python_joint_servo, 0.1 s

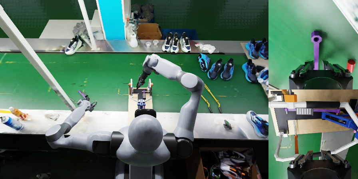R joints -125 -77 81 66 -103 27 66, 518 40 259, -22 40 -89, -97 -7 21, 23. L joints 39 -18 20 -87 59 3 35, 534 560 -7, 60 30 -74, -68 68 -28, 24. Camera -192 33 1330, 54 2 -84, 3 -100 -1
right.servo_j([-2.177, -1.336, 1.420, 1.157, -1.803, 0.467, 1.144])
right.gripper.move(0.023)
left.servo_j([0.673, -0.309, 0.352, -1.510, 1.033, 0.044, 0.610])
left.gripper.move(0.024)

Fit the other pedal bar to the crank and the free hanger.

right.gripper.move(0.024)
left.servo_j([0.673, -0.308, 0.350, -1.507, 1.027, 0.044, 0.599])
left.gripper.move(0.000)
